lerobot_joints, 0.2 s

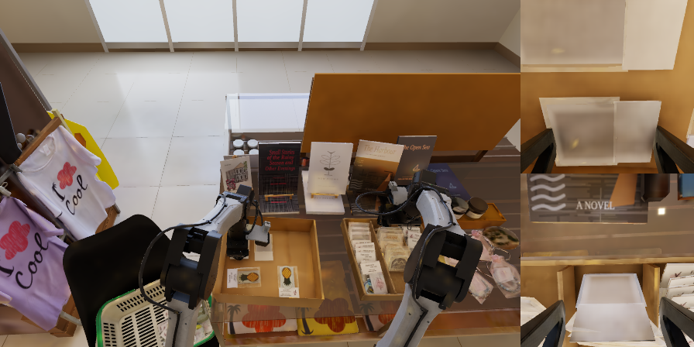R joints -27 123 101 -53 -9 -24, 435 -419 80, 29 2 -96, -2 -100 -2, 72. L joints -19 126 94 -58 2 72, 392 91 21, -1 -3 -100, -100 2 1, 78. Camera -51 53 876, 67 -4 -74, -4 -100 2
{"right_j1.pos": -26.5, "right_j2.pos": 122.6, "right_j3.pos": 100.8, "right_j4.pos": -53.2, "right_j5.pos": -8.5, "right_j6.pos": -24.3, "right_grip.pos": 74, "left_j1.pos": -18.8, "left_j2.pos": 126.1, "left_j3.pos": 94.3, "left_j4.pos": -58.2, "left_j5.pos": 1.6, "left_j6.pos": 72.4, "left_grip.pos": 80}

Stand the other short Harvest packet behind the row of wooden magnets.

{"right_j1.pos": -25.7, "right_j2.pos": 113.3, "right_j3.pos": 99.4, "right_j4.pos": -55.8, "right_j5.pos": -10.3, "right_j6.pos": -24.6, "right_grip.pos": 73, "left_j1.pos": -20.1, "left_j2.pos": 123.6, "left_j3.pos": 106.5, "left_j4.pos": -71.7, "left_j5.pos": 1.3, "left_j6.pos": 71.0, "left_grip.pos": 73}
